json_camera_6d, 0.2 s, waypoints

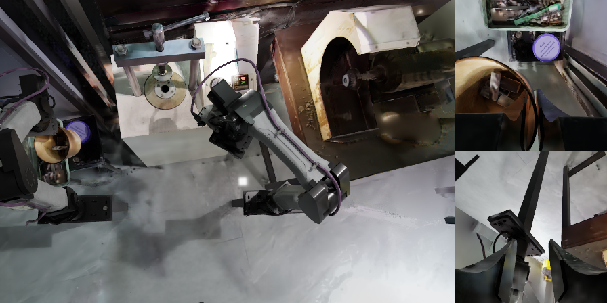R 31 -6 918, -21 31 93, 44 -82 37, 39. L -567 -69 1003, -56 20 80, -21 -97 9, 9. Camera 1027, 14 -16 -98
{"right": {"position": [0.031, -0.006, 0.918], "rotation": [-0.876, -0.482, -0.036, 0.435, -0.820, 0.373], "gripper": 0.039}, "left": {"position": [-0.567, -0.069, 1.003], "rotation": [-0.798, 0.116, -0.591, -0.209, -0.974, 0.091], "gripper": 0.009}}

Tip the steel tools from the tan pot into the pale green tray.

{"right": {"position": [0.031, -0.006, 0.918], "rotation": [-0.876, -0.482, -0.037, 0.435, -0.820, 0.372], "gripper": 0.039}, "left": {"position": [-0.611, -0.072, 1.040], "rotation": [-0.762, 0.433, -0.482, -0.504, -0.864, 0.020], "gripper": 0.000}}
